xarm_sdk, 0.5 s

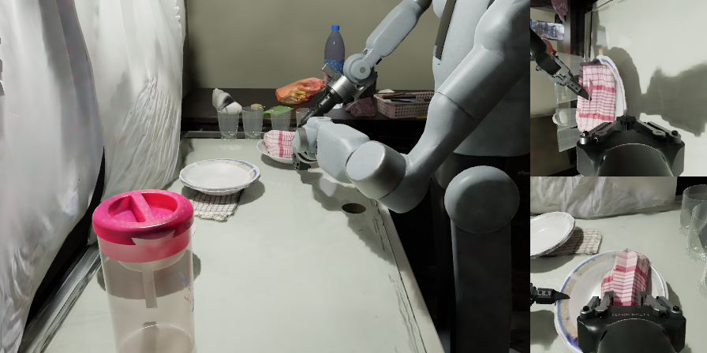R 409 -435 58, 67 23 -70, 17 -97 -16, 36. L 400 -310 28, 22 -84 -50, -13 48 -87, 3. Camera 359 1105 553, 8 -92 -38, -100 -9 0
right.set_servo_cartesian([408.7, -434.7, 57.9, -167.5, -44.1, 1.2])
right.set_gripper_position(304)
left.set_servo_cartesian([400.1, -310.4, 28.1, -120.0, 0.0, -165.1])
left.set_gripper_position(23)

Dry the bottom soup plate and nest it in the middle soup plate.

right.set_servo_cartesian([409.7, -436.1, 57.4, -167.3, -44.3, 1.1])
right.set_gripper_position(261)
left.set_servo_cartesian([399.8, -309.9, 28.0, -120.0, 0.1, -165.1])
left.set_gripper_position(0)
